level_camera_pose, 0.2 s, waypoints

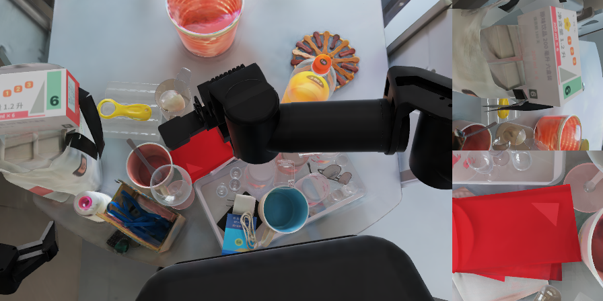R 5 808 231, 2 100 -3, -46 4 89, 91. L -326 641 46, 9 60 80, 99 0 -11, 107. Camera 898, 0 97 23, 100 0 0
R501702308502600497454504589091 L418660261509560580599500489107

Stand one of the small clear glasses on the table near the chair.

R502699308502600497454504589089
